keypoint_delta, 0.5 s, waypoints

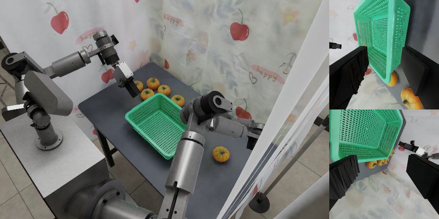R 150 818 649, -59 56 58, -61 -78 13, 72. L -155 915 892, 57 57 -59, -39 82 41, 46. Camera 1065, 0 76 65, 100 0 0

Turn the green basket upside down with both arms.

R480606443485504479527505526 L500500500498504502502496498
